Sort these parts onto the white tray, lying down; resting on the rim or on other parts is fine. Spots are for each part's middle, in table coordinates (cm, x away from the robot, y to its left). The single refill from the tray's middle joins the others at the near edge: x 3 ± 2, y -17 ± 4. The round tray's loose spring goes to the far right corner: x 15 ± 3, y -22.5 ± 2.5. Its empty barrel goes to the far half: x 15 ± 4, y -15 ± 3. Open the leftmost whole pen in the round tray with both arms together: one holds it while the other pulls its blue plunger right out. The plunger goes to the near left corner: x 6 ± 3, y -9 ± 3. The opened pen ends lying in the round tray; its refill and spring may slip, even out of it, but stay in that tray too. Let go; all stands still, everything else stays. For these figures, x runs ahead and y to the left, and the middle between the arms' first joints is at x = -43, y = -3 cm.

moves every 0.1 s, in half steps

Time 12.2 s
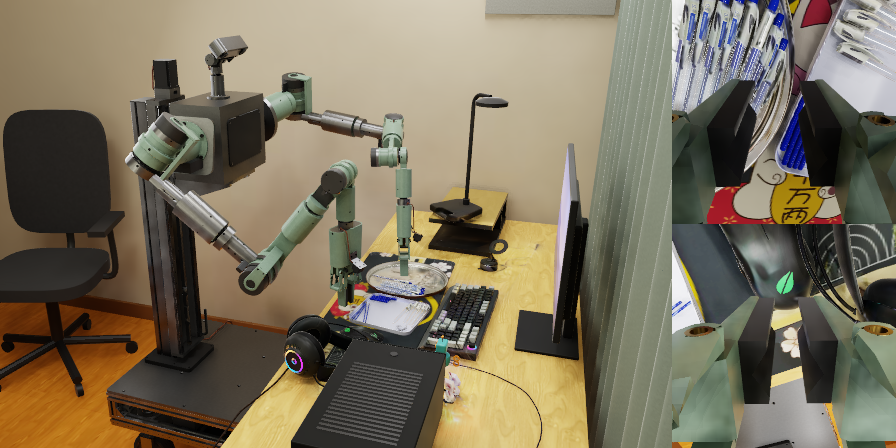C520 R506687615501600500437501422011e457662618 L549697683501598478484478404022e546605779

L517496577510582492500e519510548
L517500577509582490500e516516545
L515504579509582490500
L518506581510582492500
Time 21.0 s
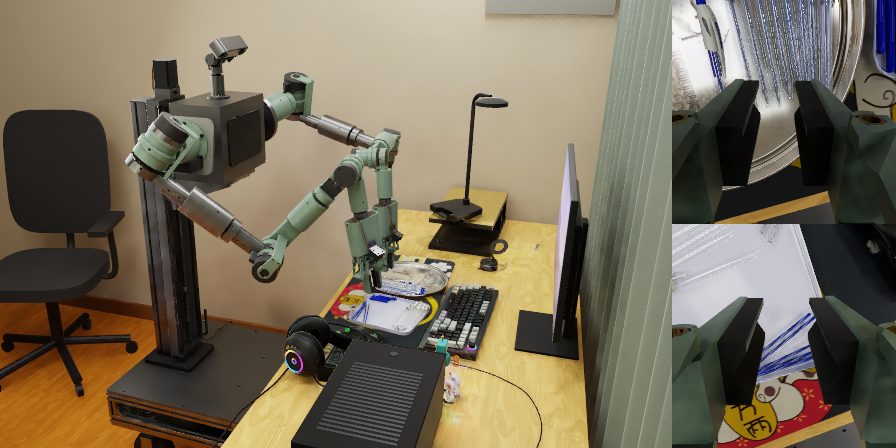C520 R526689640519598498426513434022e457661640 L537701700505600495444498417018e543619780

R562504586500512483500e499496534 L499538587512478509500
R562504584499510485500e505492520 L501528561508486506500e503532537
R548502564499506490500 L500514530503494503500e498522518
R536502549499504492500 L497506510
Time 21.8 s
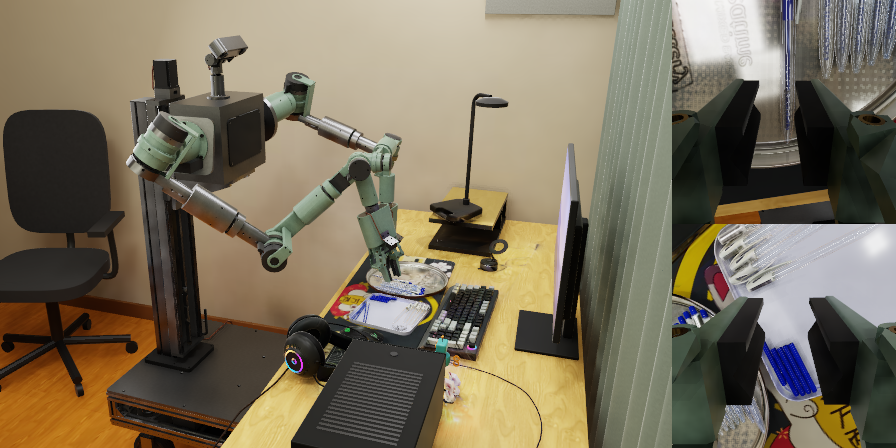C520 R539690659529596496423521439022e458659646 L537707711501600500452500412018e544624787

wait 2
L493514498
L489528498
L492530501
L496526499
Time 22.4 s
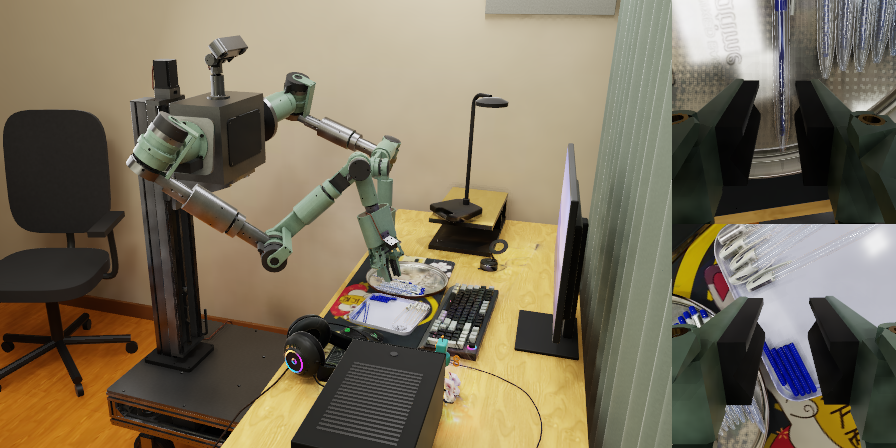C520 R539690659529596496423521439022e458659646 L535710711501600500452500412018e543626788

L498520501
L500514500
L500506500
hold
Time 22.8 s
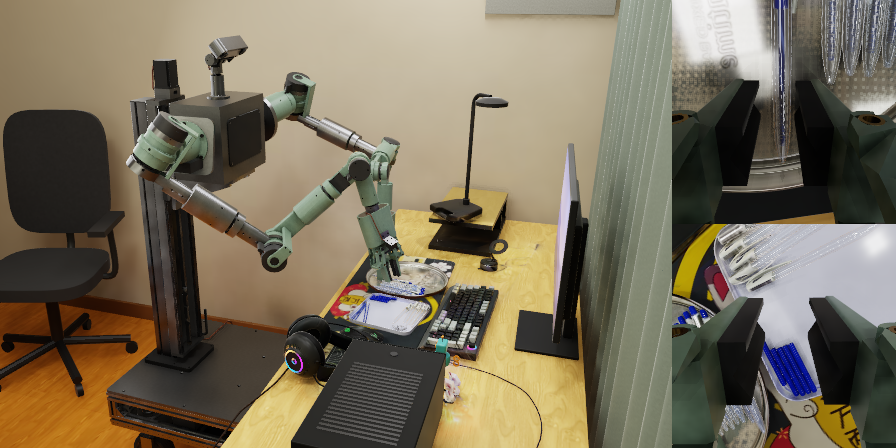C520 R539690659529596496423521439022e458659646 L535713711501600500452500412018e543628788

hold
hold
L500500500500500500482
L500500500500500500482
L500500500500500500490
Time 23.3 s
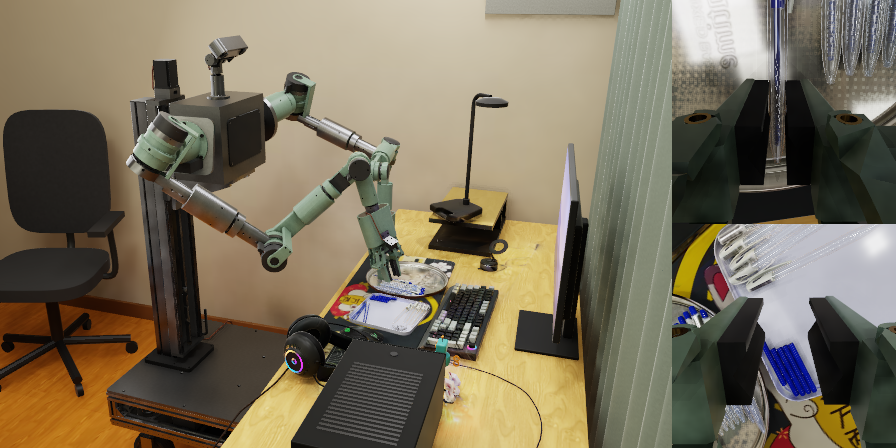C520 R539690659529596496423521439022e458659646 L535713711501600500452500412007e543627788

L500500500500500500494
L500500500500500500494
L500500500500500500494
R503496520499500498500 L501480502
R506492540500500494500 L501462504
R513484572498496488500e500498513 L506462504489512498494
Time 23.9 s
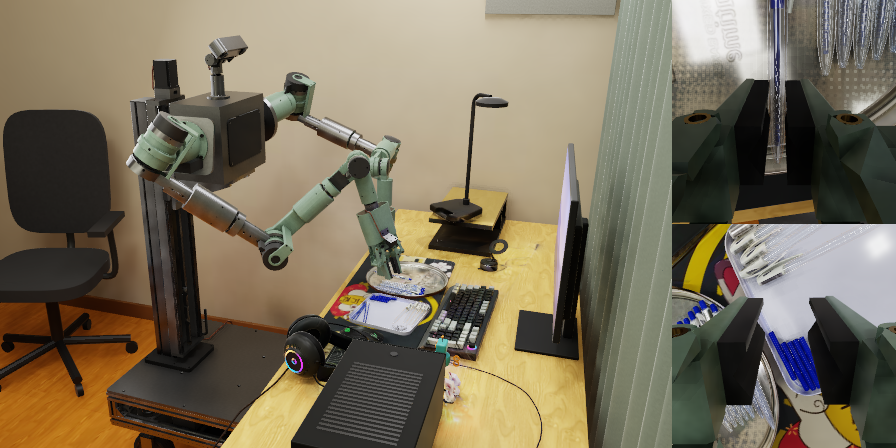C520 R539689662531595495423522440022e458659648 L535710711501600500452500412007e543626788

R516480594496494482500e502496516 L507472508476526493494
R519478601495494479500 L510484511469532492494
R518480604496494478500 L508492510468536492494
R521492601498494482500e500492525 L508496510467536491494
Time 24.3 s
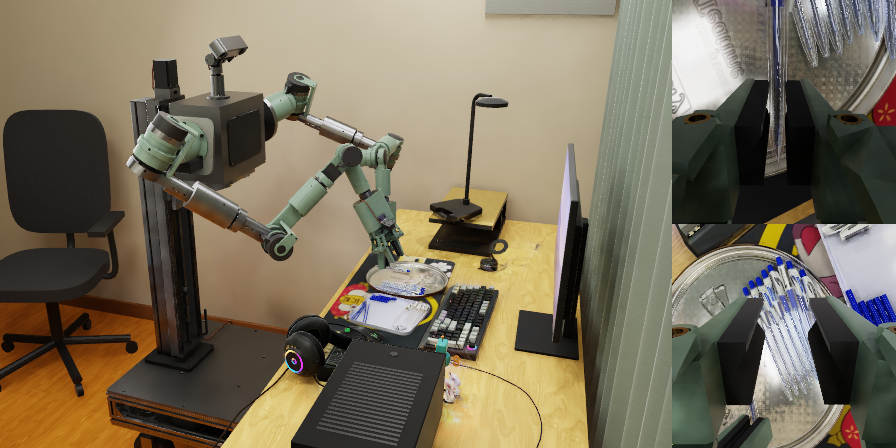C520 R544685685546589494430532436022e456658655 L536705712503597475429485431007e547629808

R526504597497496484500e512486515 L508496512465536491494e492536615
R528522556497496491500 L507496514470532494494e488532604
R528536518 L507498514475524494494
R515524501 L503500509486512496494
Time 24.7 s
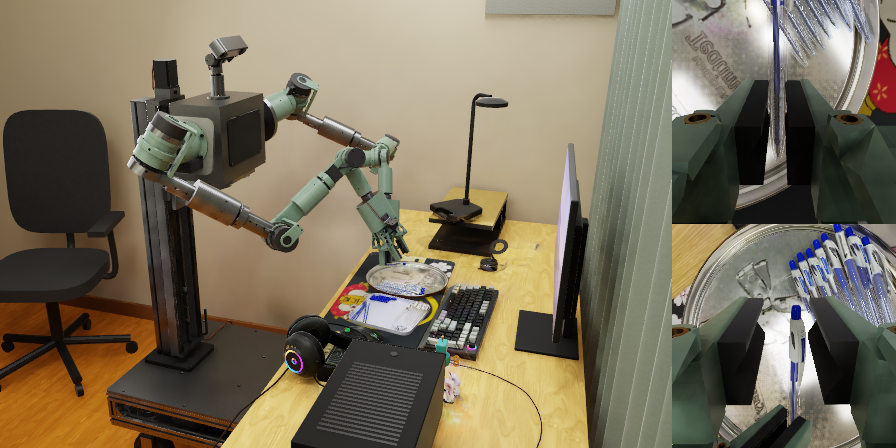C520 R549689696551586494433535434022e457657657 L537704713501590456416477451007e546634827

R504508501e510498486 L502502506
R500500500e511496488
hold
hold
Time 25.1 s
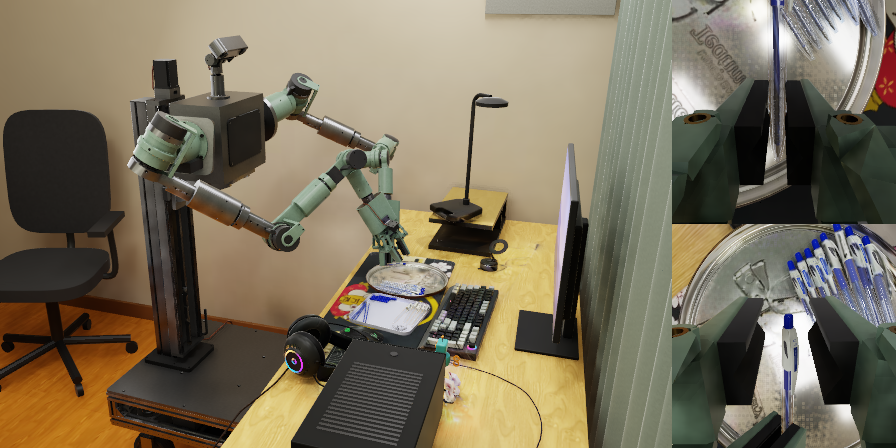C520 R549690696551586494433535435022e458657655 L538705715501590455415477452007e545634829

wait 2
R506512498
R511524496
R513524495
R512518498e515494478
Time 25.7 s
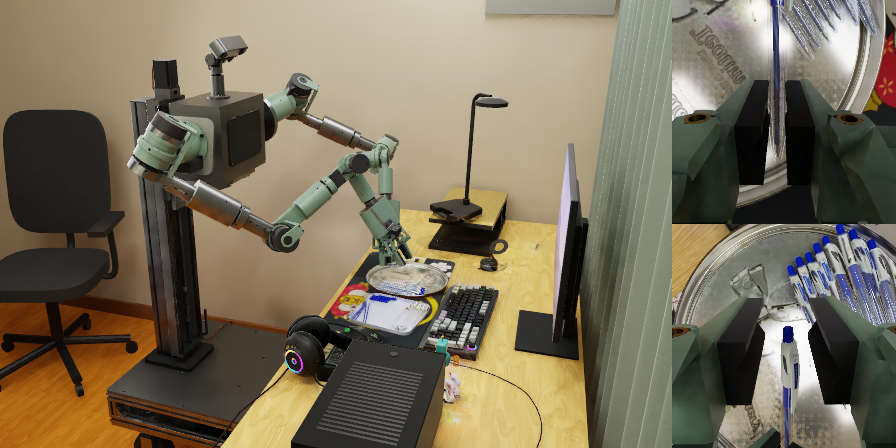C520 R551694695551586494433535435022e458657654 L538705715501589455415477452007e545634829

R508512499e518492474
R507508495
R503506497
R500502500
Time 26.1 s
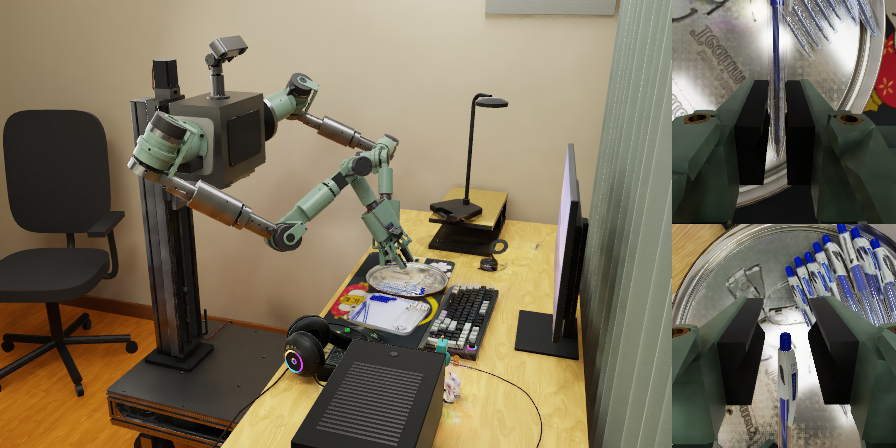C520 R552695694551586494433535435022e460657651 L538705715501589455415477452007e545634829

hold
hold
R500498500500500500478
R500498500500500500478
R501500502500500500487
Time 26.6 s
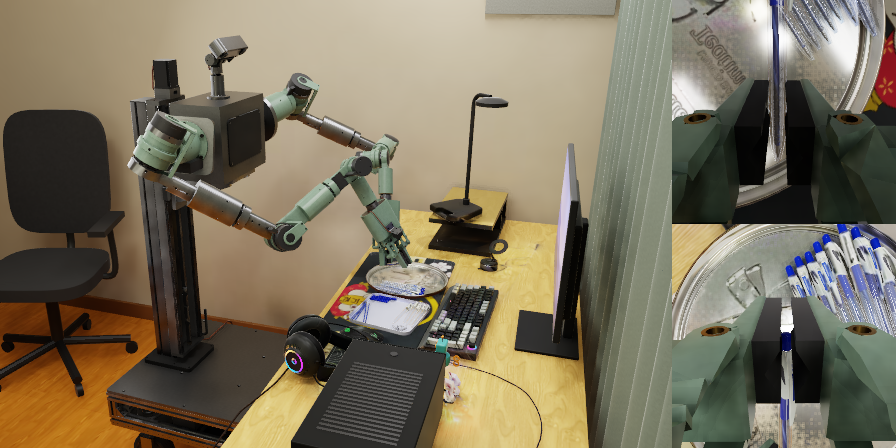C520 R552695695551586494433535435004e460657651 L538705715501589455415477452007e545634829

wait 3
R501498497
R504498494
R507494491
R512490485
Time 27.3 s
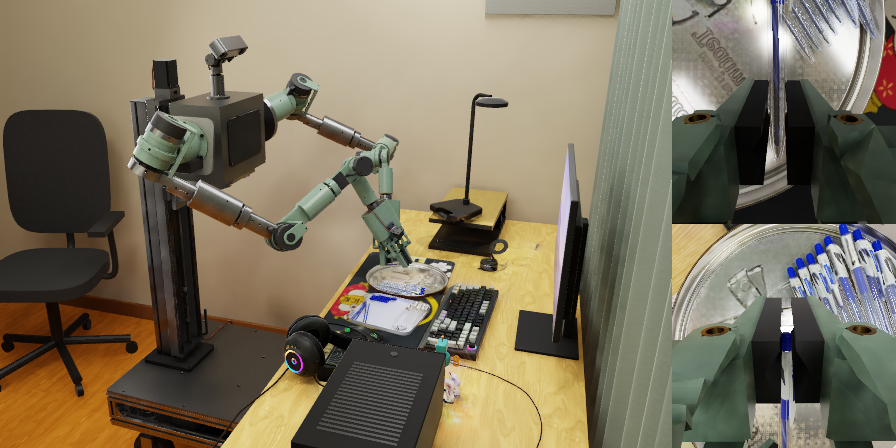C520 R553695694551586495433535434004e461656650 L538704714501589455416477452007e545634829

R518486474e522486471
R524484466e526484465
R527482463
R525482463
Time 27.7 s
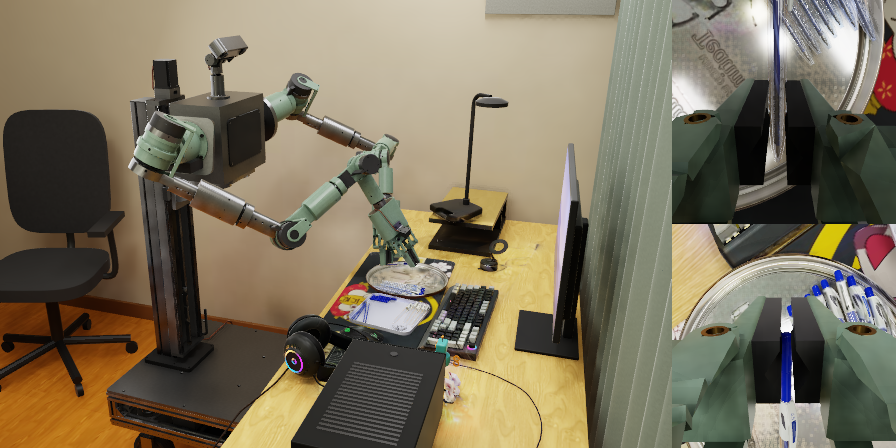C520 R558691687551586494433535435004e465653645 L538704714501589455416476452007e545634829

R523484469
R519488476
R512492485
R507494491
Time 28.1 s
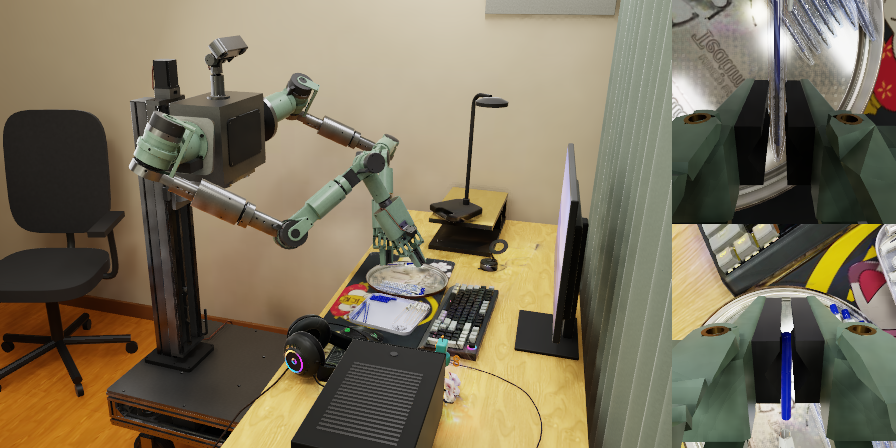C520 R561689682551586494433535435004e466652642 L538704714501589455416476452007e545634829

R502498495
hold
hold
hold
R488508489499494509496 L503504501513490502494
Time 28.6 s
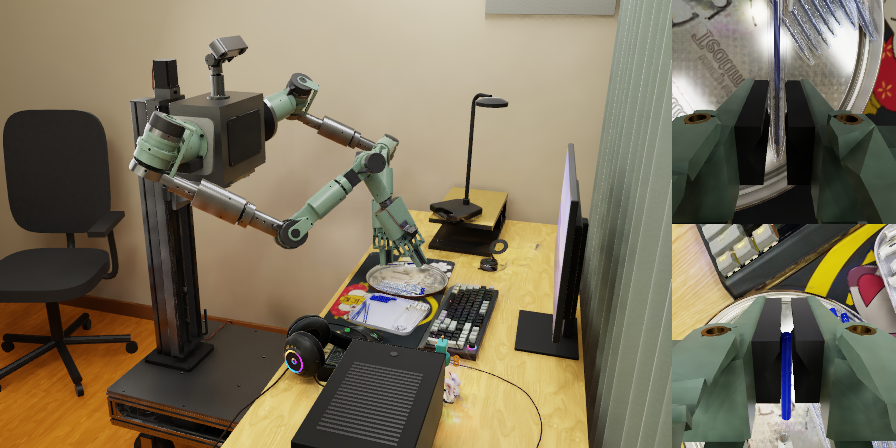C520 R561689682551586494433535435004e467652642 L538704714501589455416476452007e545634829

R476516475499488515496 L505508502525480506494
R463524460497478529496 L508504497530476506494
R453532451496468537496 L506506500534474505494
R451534445496466542496 L504504499534474505494
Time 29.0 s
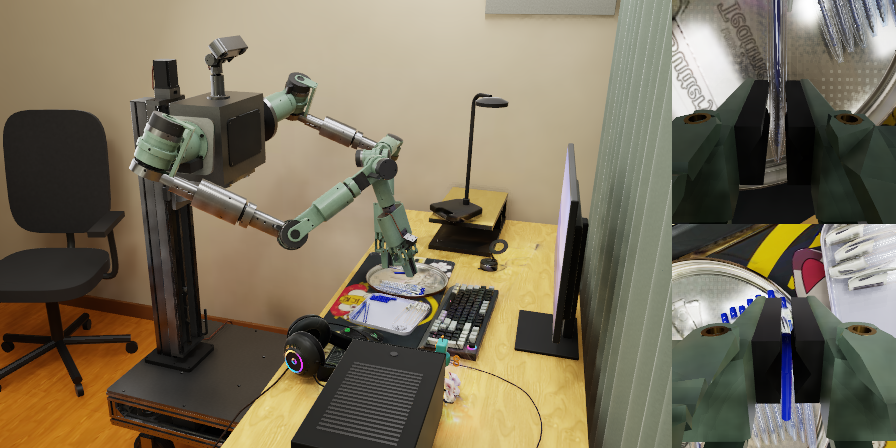C520 R554694675534594499440521423004e469649635 L539706715503597476427486434007e548630812

R448534444497464546496 L504504499534472507494
R451540452496466544496 L504510499530476506494
R455548457495470540496 L503516497525482504494
R469550473497484522496 L504522499513490502494
